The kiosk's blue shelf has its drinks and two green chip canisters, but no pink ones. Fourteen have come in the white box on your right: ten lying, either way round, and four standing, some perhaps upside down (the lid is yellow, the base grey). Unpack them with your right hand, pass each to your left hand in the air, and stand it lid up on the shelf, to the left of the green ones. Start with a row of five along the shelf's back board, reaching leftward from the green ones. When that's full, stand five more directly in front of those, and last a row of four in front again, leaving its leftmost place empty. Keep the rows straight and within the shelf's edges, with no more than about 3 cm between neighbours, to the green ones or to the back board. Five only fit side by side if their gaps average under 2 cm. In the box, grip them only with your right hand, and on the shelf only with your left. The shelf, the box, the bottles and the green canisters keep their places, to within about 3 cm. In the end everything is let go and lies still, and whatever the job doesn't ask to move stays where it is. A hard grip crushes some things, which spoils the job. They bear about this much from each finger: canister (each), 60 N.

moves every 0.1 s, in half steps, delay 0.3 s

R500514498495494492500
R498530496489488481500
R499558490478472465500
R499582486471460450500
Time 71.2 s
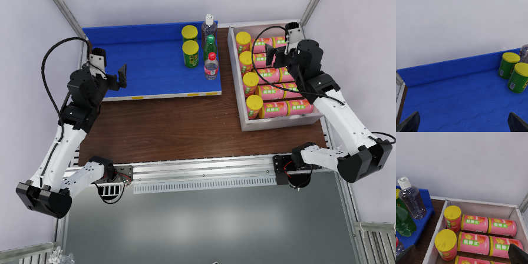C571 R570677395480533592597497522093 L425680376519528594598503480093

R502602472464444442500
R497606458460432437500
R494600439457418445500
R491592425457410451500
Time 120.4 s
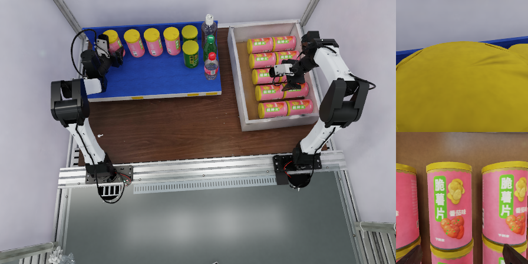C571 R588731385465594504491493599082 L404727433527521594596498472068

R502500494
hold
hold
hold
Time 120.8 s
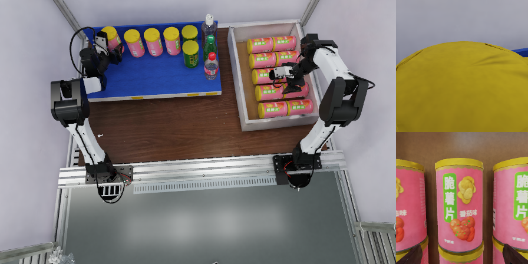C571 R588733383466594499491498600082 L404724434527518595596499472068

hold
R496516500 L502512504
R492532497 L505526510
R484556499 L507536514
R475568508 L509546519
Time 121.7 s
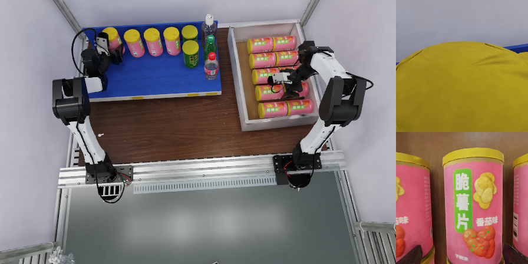C571 R588740379465594495492502600082 L404727436527518595596499472068

R487508515506500500494 L504510506
R491500517508500501494 L504510506
R491500515506500500493 L504512504
R489500513 L504512504
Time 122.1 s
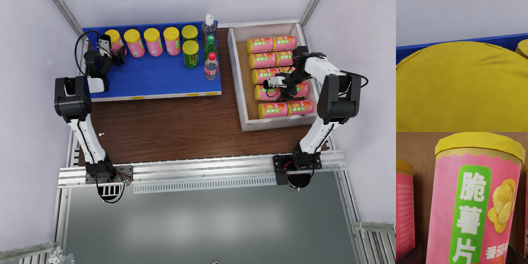C571 R586748380465594496492501600081 L405731436528518594596498472068

R491500511504500500486 L504514504
R491500509504500500487 L504514504
R496500506502500500490 L504514502498500502514
R498500504502500500491 L504508500498500502511
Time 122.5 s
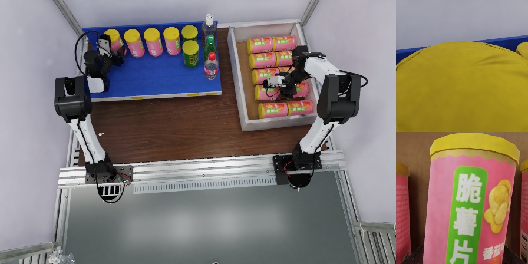C571 R585748381465594498492500600074 L405731436528517595596499472068

R498484504502500500491 L502502500500500502509
R498468502
R498438500 L491494477
R500408498 L485484457
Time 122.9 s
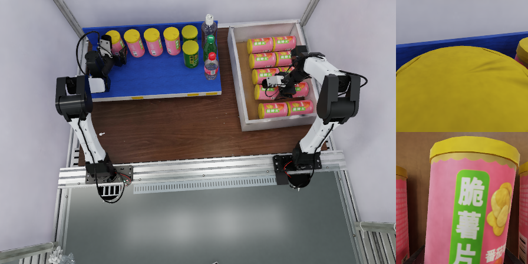C571 R585748381465594498492499600070 L406732437527518595596499472079

R497368484506502500490 L474458414
R492338465510504501490 L462424379
R452346469526518508490 L483384365500508500500
R415368482541530513490 L503366366500516500500
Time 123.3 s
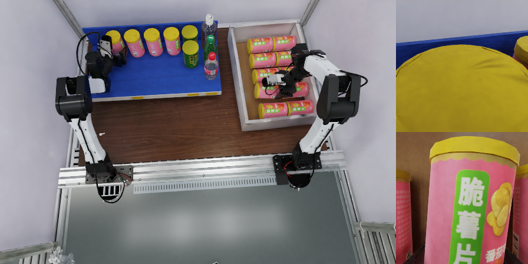C571 R584744382466594498492499600070 L406733435527519594596498472079

R384396492548540527490 L575394395490534499507
R376416502548546539490 L632436418478550499507
R381416514547548553490 L675478433466560498513
R380404524548546565490 L697494437460566497508
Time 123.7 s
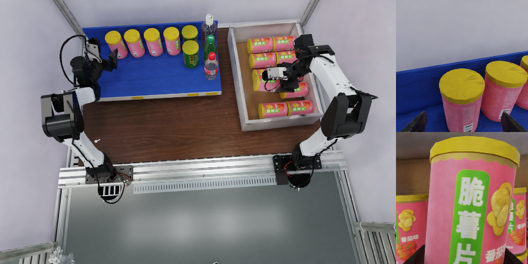C571 R579725379465593510496488599070 L402715420527514595596500473079

R379390518543540575490 L689480424462564498506
R379378510541534583490 L676460411468560500500
R380368502534528590490 L665452394470560500500
R382364492528522594490 L660452382470560500500
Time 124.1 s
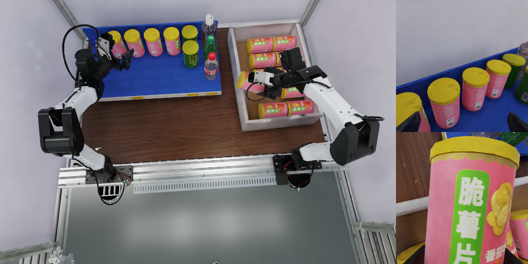C571 R557716373451580535518470594070 L428700410552519583585496448092

R385360484522514600490 L651456368470560502500
R387356479517510601490 L643460359470558504500
R381364478511504603490 L636462349470558504500
R375370476507498603490 L629460342470556506500
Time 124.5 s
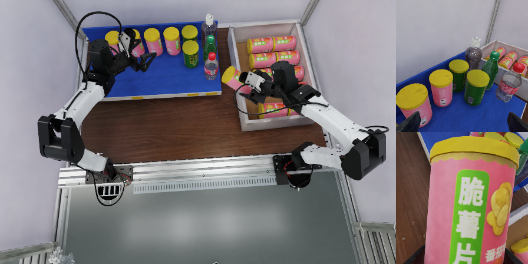C571 R542708368434559546536471589070 L452690400571523566569491428092

R376400494508498589490 L616470351472552506500
R385432509507500575490 L605478365471546508500
R418446521510506555490 L580496403476532506500
R446446525515508545490 L562514438478522507500
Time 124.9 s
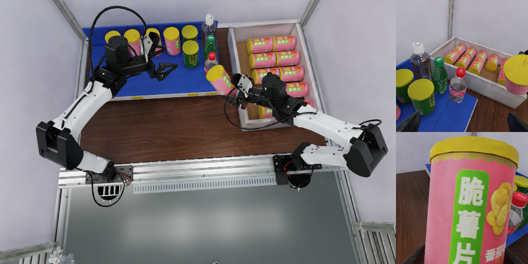C571 R521699360414527544543490590070 L479680379588528538543485411092

R478428523518510537490 L532530470479512509500
R495418520520508531490 L513538489479504509500
R503424514518508525490 L499530492484502507500
R503430512517506521490 L495518490488502505500
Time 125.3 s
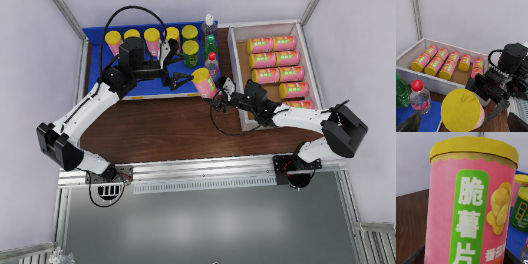C571 R507704361410515542542501591070 L493674365593530522528481406092

R505436510515506519490 L495516490490502505500
R505440510513504519490 L495516490490502505500
R503444508513504517490 L495514490492502503500
R504450506511504515490 L497508492494502502500
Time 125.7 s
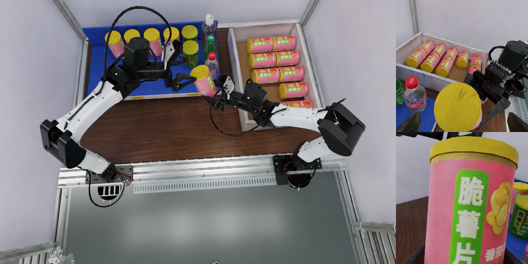C571 R506701362410510543544501590070 L494676365593532520527479406092

R504460506509502511490 L498504494
R504470504506502506490 L498502496
R502480502 L498500496
R498488500
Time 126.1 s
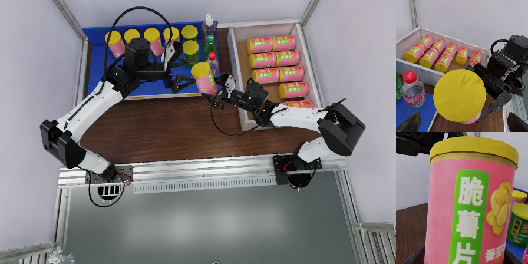C571 R506697362411504545545500589070 L494678364592535519528476407092

R498496502
hold
R498504500
R498506500
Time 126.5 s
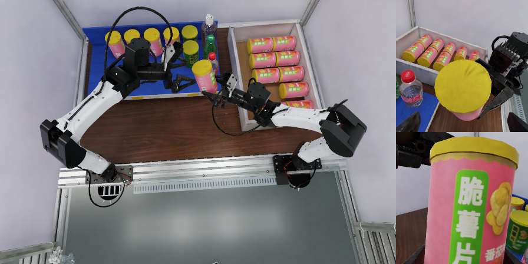C571 R507694362411500545545500589070 L494678364592535518527475407092

R500506500
R500508502
R500508500
R500508500
R500508500
R500506500
R500504500
hold
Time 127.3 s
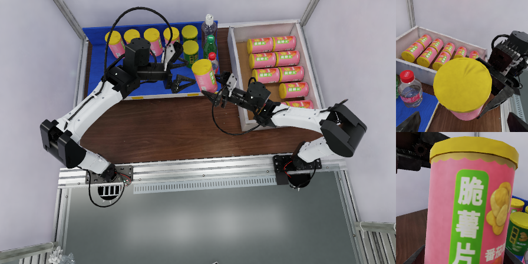C571 R506693362411500545545500589070 L494678363592535517527475407092

hold
hold
hold
hold
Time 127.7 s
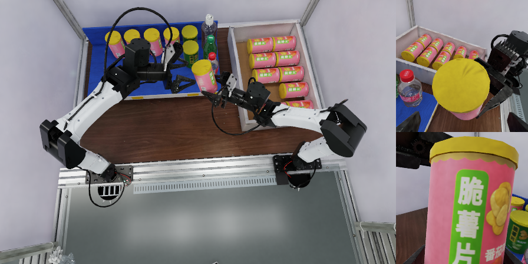C571 R506694362411501545545500589070 L494678363592535517527475407092

L520502507494502504500
L539506513488506505500
L563512518484506507500
L581526517479508509500
L580538505479508509500
L570538503485504509500
L544524503490500505494
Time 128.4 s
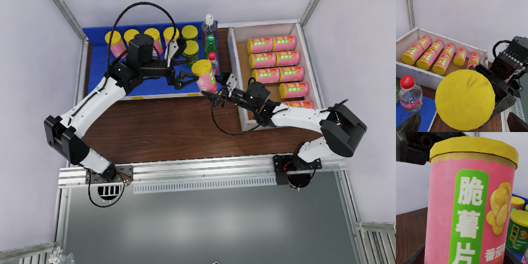C571 R506694362411501545545500589070 L498677366592535516526473407092

L526510506496498504494
L514504507498496504489
L511502509500496504493
L511502509500496504489
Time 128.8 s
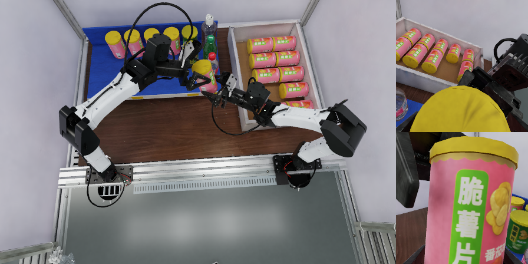C571 R506694362411501545545500589070 L507682366592538509522467408089

L511502509500496504493
L510504505498498504482
L506510500498498504486
R500500500500500500521 L504512496496500502490
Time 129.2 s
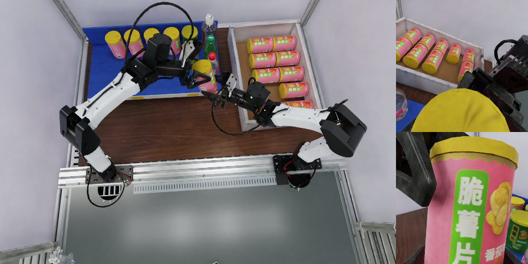C571 R506694362411501545545500589070 L508681366592538510523468408077

R500500500500500500521 L502510496496502502492
R500500500502500500518 L502510496498502502492
L500502500500500500492
R517502491 L476484504
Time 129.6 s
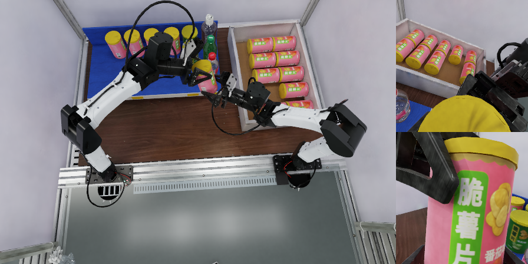C571 R506694362411501545545500589081 L509682367591539511525468409069

R533504484 L454472505
R563520494501506484500 L415466537506490500490
R586546510500512468500 L384456561508482501490
R585580542498518442500 L354450593514472503490
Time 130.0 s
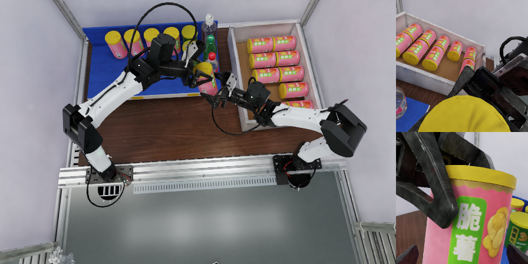C571 R506693362411500545545499589090 L509684366591541510525466409068

R576612563493520423500 L347446606518468505490
R568636571486518409500 L347444604520468507490
R567630573484516403500 L347446600521468509490
R578624563480512403500 L341460596519468511490
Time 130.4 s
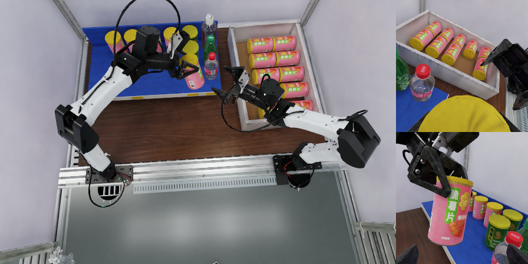C571 R518688366415502553552490585090 L493683378587544521538466414068

R591628552477508398500 L335478596515464515490
R608628535471502398500 L330490593513464517490
R621624520467498398500 L326498589511462519490
R630614498460492401500 L322504581509462521490
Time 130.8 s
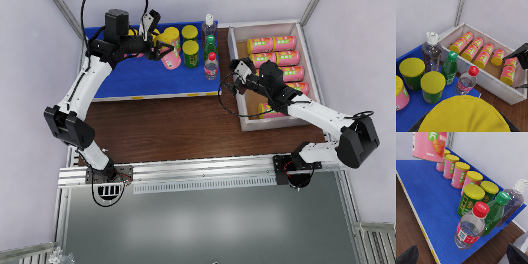C571 R526697379427532560553471580090 L470676395580545540555473421068

R638606481454488405500 L317504570507462520490
R643596459448482408500 L314504560507462522490
R646586443442478412500 L310508554507462522490
R645574421435474420500 L309518546505462522490
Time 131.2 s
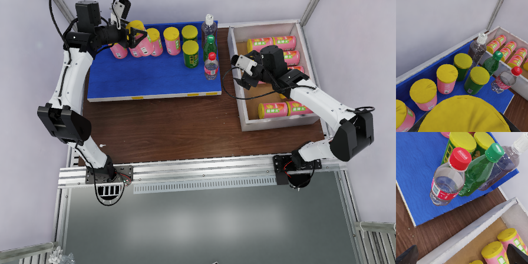C571 R541706387449563559540457581090 L444676409566549557572480434068

R644564405431470425500 L309524542505464522490
R640556385424468433500 L313544540503464522490
R635546370420466439500 L319556538503466522490
R623558358415468448500 L351590548503470520490
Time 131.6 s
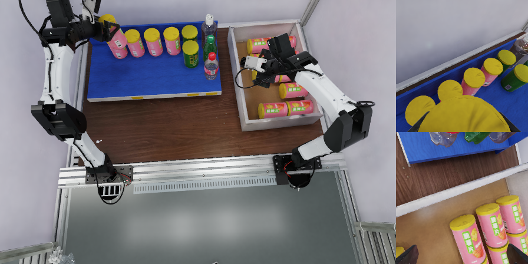C571 R559711386473586544519460590090 L416679417548553570586487451068

R614568349415468454500 L378616558505476518490
R585594367426476467500 L424636565507484516490
R559614390439482476500 L456638567507492512490
R538612414451490483500 L476598559513496511490
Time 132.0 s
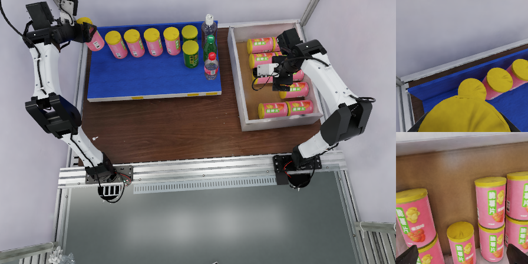C571 R576715376492598518500482598090 L391689423531558575594492468068

R524594439465494488500 L487556551517498511490
R517560461476498492500 L494512536519500509490
R514540465480500493500 L496490526517502509490
R515528461478500493500 L495486516514502507490
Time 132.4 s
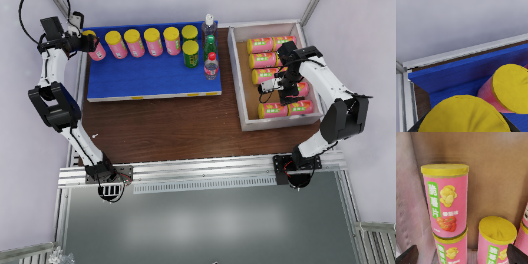C571 R583727366501600497491503600090 L384713430525563574596493474068

R517526457478500493500 L493492510510500505490
R517526455476500492500 L496496506508500505490
R517526453476500492500 L496498506506500504490
R515522457476502492500 L496500504
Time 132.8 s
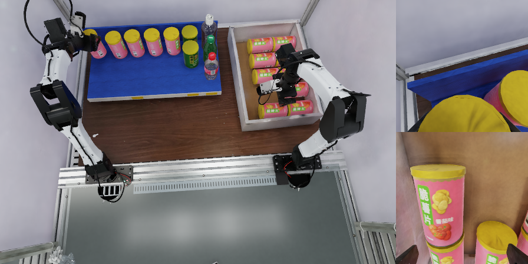C571 R583730367501600498490502599090 L384714433524560577596496473068

R512514465482502495500 L498498502
R508504476488502497500
R505500486494500498500
R502496494
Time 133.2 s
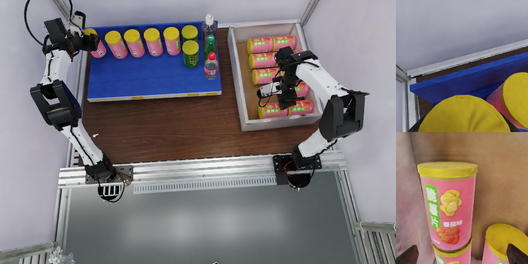C571 R584733364503600492490508599090 L383713434523558578596498474068

hold
hold
R498498504
R498498504
